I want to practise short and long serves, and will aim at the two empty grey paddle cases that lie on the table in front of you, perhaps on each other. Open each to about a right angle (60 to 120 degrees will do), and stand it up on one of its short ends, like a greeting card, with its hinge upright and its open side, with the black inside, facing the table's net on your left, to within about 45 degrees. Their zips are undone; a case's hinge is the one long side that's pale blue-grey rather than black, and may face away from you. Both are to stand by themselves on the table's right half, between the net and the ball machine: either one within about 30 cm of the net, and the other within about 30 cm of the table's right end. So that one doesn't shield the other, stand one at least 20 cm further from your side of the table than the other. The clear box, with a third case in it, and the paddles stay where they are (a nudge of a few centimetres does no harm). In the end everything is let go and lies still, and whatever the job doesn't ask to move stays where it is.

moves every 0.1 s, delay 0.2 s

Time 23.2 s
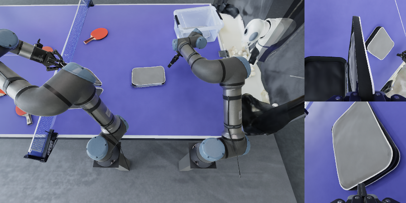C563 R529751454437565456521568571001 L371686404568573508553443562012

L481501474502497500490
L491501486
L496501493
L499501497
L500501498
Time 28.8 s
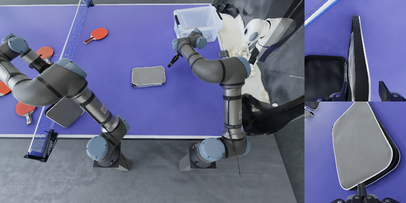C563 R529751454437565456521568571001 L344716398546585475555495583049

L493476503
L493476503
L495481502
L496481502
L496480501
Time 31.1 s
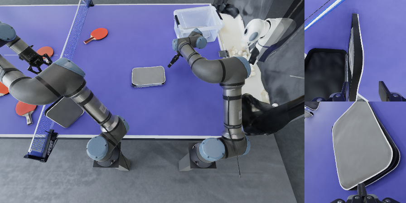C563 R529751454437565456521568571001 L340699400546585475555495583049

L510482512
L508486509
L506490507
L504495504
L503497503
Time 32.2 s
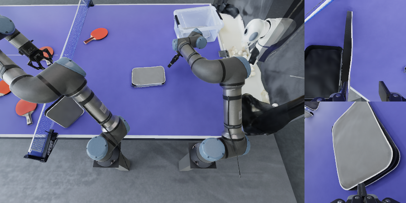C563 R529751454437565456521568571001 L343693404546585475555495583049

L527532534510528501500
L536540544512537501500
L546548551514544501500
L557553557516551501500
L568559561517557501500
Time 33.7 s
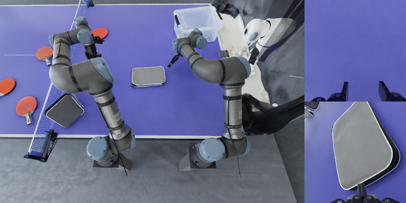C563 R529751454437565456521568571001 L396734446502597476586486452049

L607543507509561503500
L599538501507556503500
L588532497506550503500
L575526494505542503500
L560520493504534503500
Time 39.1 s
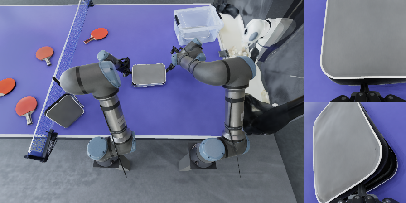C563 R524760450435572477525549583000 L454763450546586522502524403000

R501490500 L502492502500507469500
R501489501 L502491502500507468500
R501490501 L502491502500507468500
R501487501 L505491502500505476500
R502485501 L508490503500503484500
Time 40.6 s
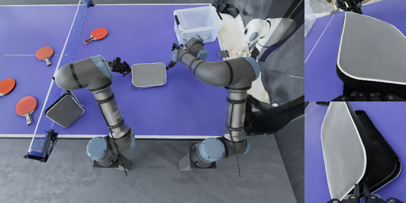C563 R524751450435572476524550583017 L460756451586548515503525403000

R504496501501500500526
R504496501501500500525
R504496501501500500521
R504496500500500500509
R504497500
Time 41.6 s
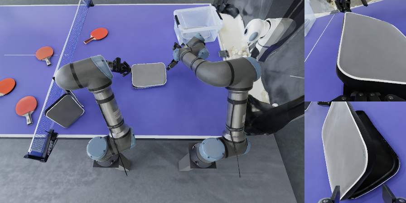C563 R526750450435572476525550583066 L460757451586548515503525403000

R501498501
R501498501
hold
hold
hold
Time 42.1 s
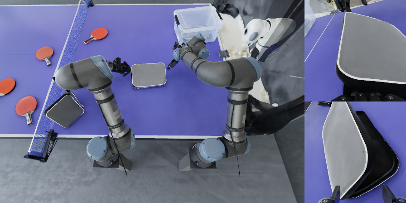C563 R527749450434572476524550583066 L460757451586548515503525403000

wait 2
R500504496496499503500
R501508492492499506500
R501511489487498509500
R502515487483497512500
R501514487480497514500
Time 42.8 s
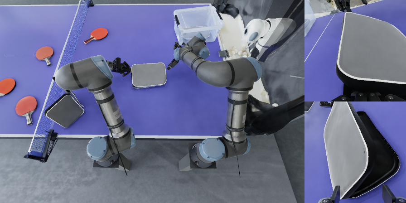C563 R527749450434571475524551583066 L460757451586548515503525403000

R500513487477497515500
R498511489476497516500
R497509491475497516500
R494506493475497517500
R492504494475497517500
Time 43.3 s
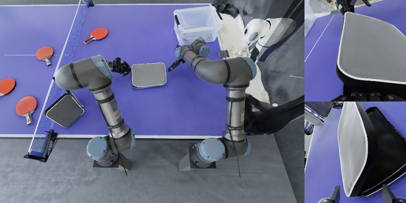C563 R527753446426553458512571569066 L460757451586548515503525403000

R488503496480498513500
R485503497485499510500
R482502498491499506491
R480502498495500503491
R478502499497500501473
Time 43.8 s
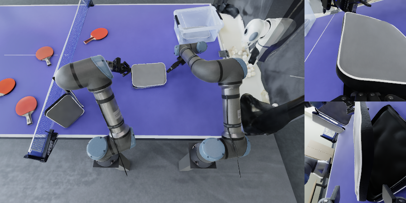C563 R525754444422532447499585552066 L460757451586548515503525403000

R478502499498500501473
R483502499499500500460
R488502499499500500460
R493502499499500500460
R496501499499500500461
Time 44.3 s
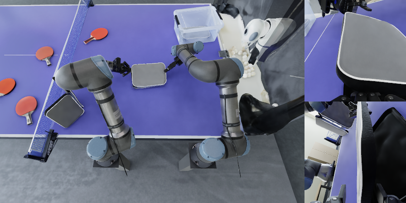C563 R520753444421528445497587549049 L460757451586548515503525403000

R498499499499500500470
R499497499499500500481
R499493496498500499483 L497499500
R499488493498499498483 L495498500
R499483490497499497484 L492497500
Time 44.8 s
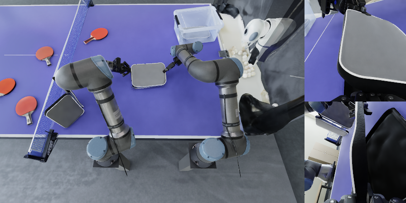C563 R518753443421528445497588548017 L460757451586548515503525403000

R499485490497499497490 L492497501
R500484489497498496490 L491497501
R500483489497497496490 L490496500
R501482488497497495490 L489496500
R501480488497496494490 L489495500
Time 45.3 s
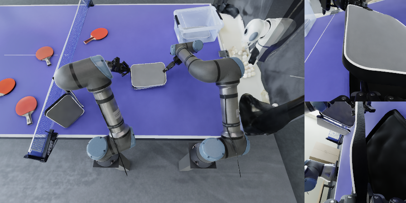C563 R518750441422528444499589546017 L458756451586548515503525403000

R502479488497496494490 L489495500
R502479488497495494490 L489495500
R502479488497494493490 L489494500
R502478489497494493490 L489494500
R503479489497494492490 L490494500
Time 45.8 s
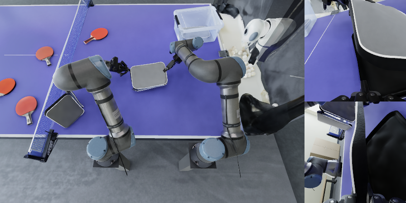C563 R518744437426531440503590543017 L455755450587548515503525403000

R503478489498493492490 L490494500499500502500
R504478489498492492490 L491494500499500505500
R504478489498492492490 L491494500499499506500
R504478488498491492490 L491493501499499508500
R505478488499491491490 L491493501499499508500
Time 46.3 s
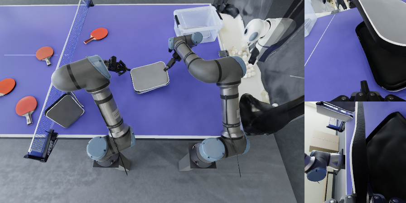C563 R519738434433535435506591541017 L453753450586549514502525403000

R505479488499491491490 L492493500498499508500
R505479488499491491490 L493493500498499508500
R505479489499490491490 L493493500498499508500
R505479489500490491490 L493493500499499508500
R506478489500489490490 L494493500499499508500
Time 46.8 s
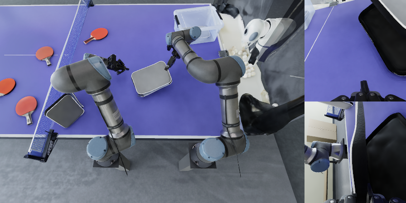C563 R521731431443540428511590541017 L450751450581556514501523403000

R506478489501489490490 L494492500499499508500
R507479489501489490490 L494492500499499508500
R507479489501488490490 L495492500499499508500
R507479489501488490490 L495492501499499508500
R507479489501487490490 L495492501499499508500
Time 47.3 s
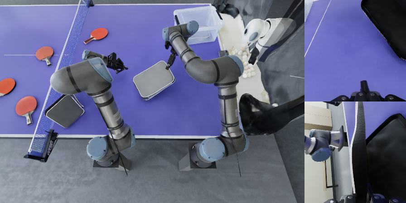C563 R523725427456545422516589543017 L448749450576563514501521402000

R507479489502487490490 L495492501499498507500
R508479489503487490490 L495492501499498507500
R508479489503487491490 L496492500499499507500
R508479489503486491490 L496492500499499507500
R509479489504486491490 L496491500499499507500
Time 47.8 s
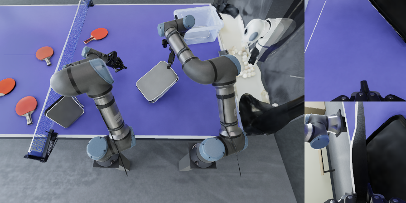C563 R525719424472550418519586547017 L446747450571569514500520402000

R508479489504486491490 L496491501499499507500
R509479489504486491490 L497491501499499507500
R509479489505485491490 L497491501499499507500
R509479490505485491490 L497492501499499506500
R509479490506485491490 L497492500499499506540
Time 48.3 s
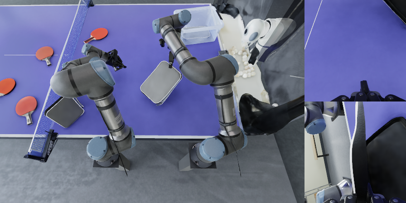C563 R528713421489556418519583553017 L445744450566574514500518402000

R509479490506484491490 L497492500499499506540
R509479490506484491490 L497492500499499506540
R510479490507484492490 L498492500499499506540
R510479490507484492490 L498492501499499506540
R510480490507484492490 L498492501499499505540
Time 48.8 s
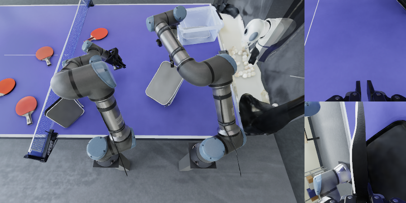C563 R530707418505560420518578560017 L444742450561578513500517401013

R510481490507484492490 L498492501499499505530
R511481490508483493490 L498492500499499505530
R511481490508483493490 L499492500499499505518
R511481491509483494490 L499492500499499505500
R511480491509483494490 L499493500499500505500
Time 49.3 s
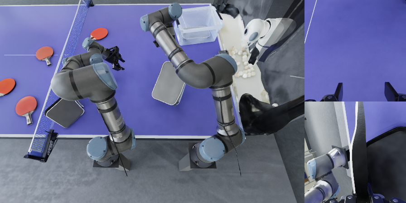C563 R534701415525565429512571569017 L443740450556582513500516401067

R510480491509483494490 L499493500499500504500
R510481491509483495490 L499493500499500504500
R509482491509483496490 L499494500499500504500
R509484492508484496490 L499494500499499503500
R508486493507486497490 L500495500500499503500
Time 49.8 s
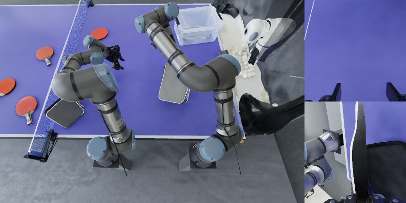C563 R537695412541570441503564577017 L443738450552584512500514401070

R508487494507487497490 L500496501
R507488494506488498490 L500496501
R506489495506489498490 L500497501500500502500
R506490495506490499490 L500497501
R505491496505491499490 L500497501
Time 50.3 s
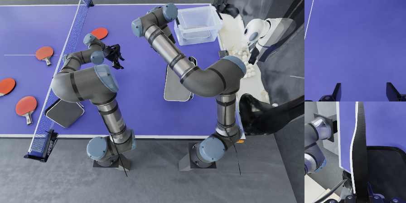C563 R540690410551572454493557582017 L443736450550586512500514401070

R505492496505492499490 L500497500
R504493497504493499490 L500498500
R504494497503494499490 L500498500500500501500
R503495497503494499490
R503495497503494500490
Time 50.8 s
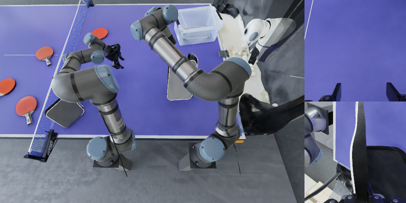C563 R541688409555574462486553584017 L443736450549586512500514401070

R503495498503495500490
R503496498502495500490
R502496498502496500490
R502497498502496500490
R502497498502496500490 L500499500
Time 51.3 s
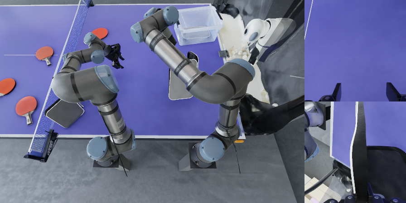C563 R542686408558575468481550584017 L443735450548587512500514401070

R502497498502496500490 L500499500500500501500
R502497499502496500490
R502497499502497500490
R502497499502497500490
R502497499502497500490
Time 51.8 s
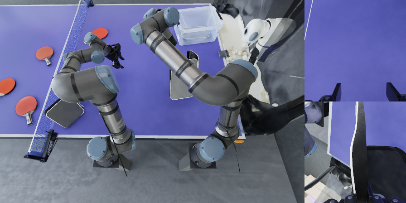C563 R543685408559576471478549585017 L443735450548587512500514401070

R502497498502496500490
R502497498502496499490
R501498498501497499490
R501498499
hold
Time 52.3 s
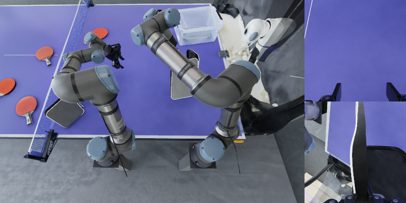C563 R543684407560576475475547585017 L443735450548587512500514401070

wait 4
R502502503500499501490
R508507511501497503490
R518513524502494505490
R531520539504490507490
R545525553505487508490
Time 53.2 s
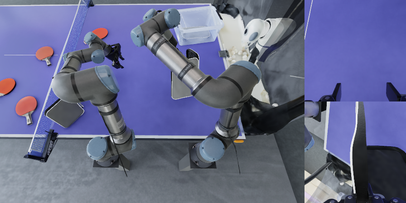C563 R544684408560577477473546584017 L443735450548587512500514401070

R559528563507484508490
R573528570508481507490
R585525572510480505490
R595521569510479502490
R602516563511480499490
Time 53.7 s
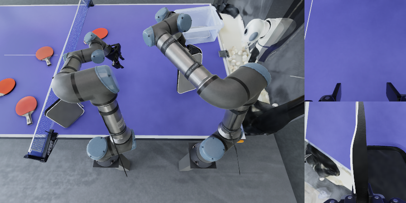C563 R555691422556582488460540582017 L443735450548587512500514401070

R605510554510481496490
R603505543509484494490
R594501532508486493490
R580499523507489493490
R561498514505493494490
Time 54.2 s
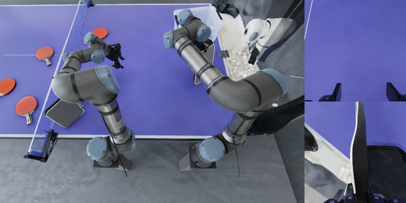C563 R586696444556582510441531574017 L443735450548587512500514401070

R540498508503496496490
R524499504502498498490
R512499502
R506500501
R503500501
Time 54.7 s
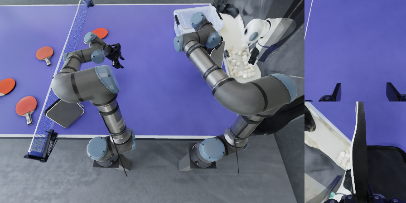C563 R603696449560578518437531571017 L443735450548587512500514401070

hold
hold
hold
hold
hold
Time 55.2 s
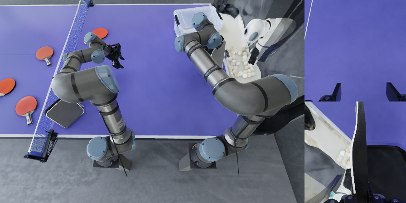C563 R604696449559578519437531571017 L443735450548587512500514401070

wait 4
R500506500502500502490
R500512500505500504490
R500518501508500506490
R501520501510500507490
R500522501512500509490
R500523501513500510490
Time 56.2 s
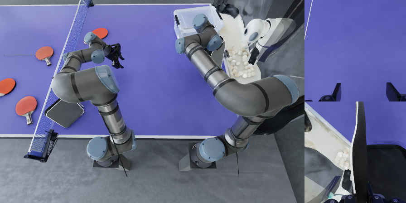C563 R604698449557579521436527572017 L443735450548587512500514401070

R500523501514499511490
R500523501514499511490
R500523500513499511490
R500521500510500509490
R500519500507500506490
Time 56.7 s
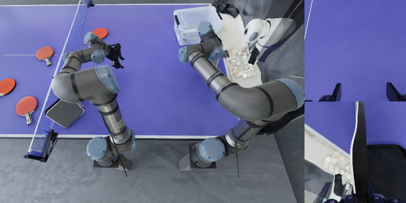C563 R604705450550581531434512575017 L443735450548587512500514401070

R500515500504500503490
R500512500
R500509500
R500509499
R500509498499500500533
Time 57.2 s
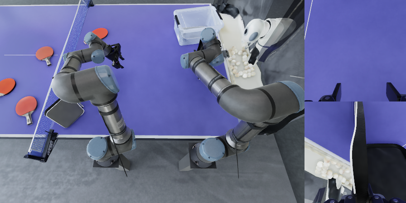C563 R604710450544581538434500575017 L443735450548587512500514401070

R500510498499500500533
R500509498498500500533
R499507498498500500533
R499504498499500500529
R499497499500500500513
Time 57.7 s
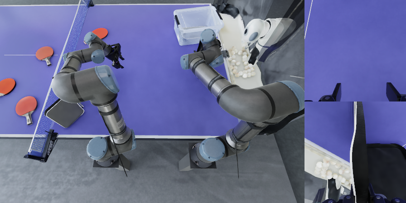C563 R604711450543581539434500575020 L443735450548587512500514401070

R497491498
R495486496
R494481495
R493478495
R493477495
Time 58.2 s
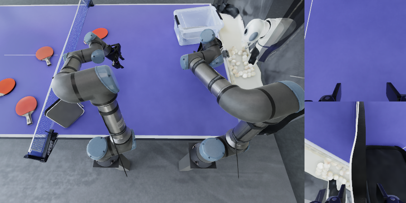C563 R604711449544582538434501575050 L443735450548587512500514401070

R494476495
R494475496
R494475496
R495474497
R496474497
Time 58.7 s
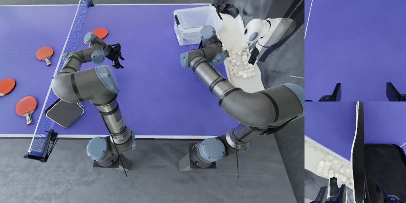C563 R602705447544582538434501575050 L443735450548587512500514401070

R497474497
R497474498
R498479498
R498484499
R499490500
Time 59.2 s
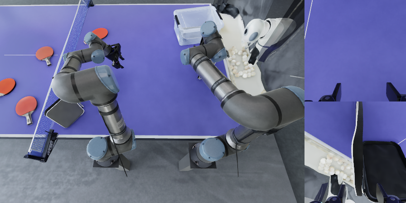C563 R601698446544582538434501575050 L443735450548587512500514401070

R499494500
R499496500
R500497500
R500498500
hold
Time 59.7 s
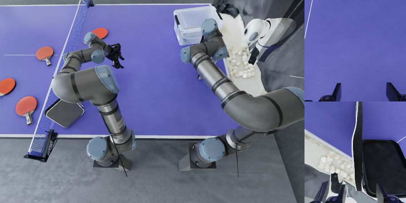C563 R600695446544582538434501575050 L443735450548587512500514401070

hold
hold
hold
hold
hold
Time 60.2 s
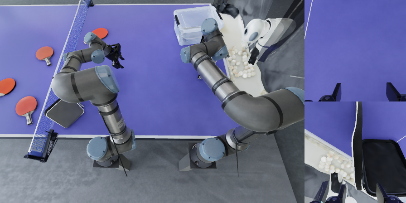C563 R600694446544582538434500575050 L443735450548587512500514401070

hold
hold
hold
hold
hold
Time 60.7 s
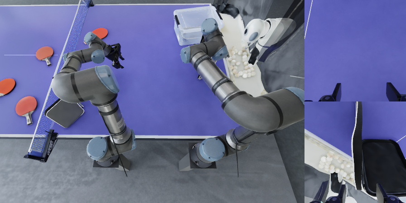C563 R600694446543582538434500575050 L443735450548587512500514401070

hold
hold
hold
hold
hold
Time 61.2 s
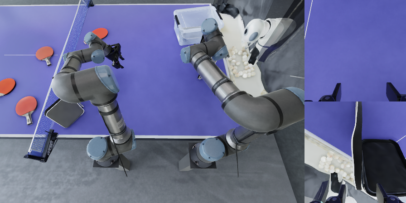C563 R600694446543582538434500575050 L443735450548587512500514401070

done
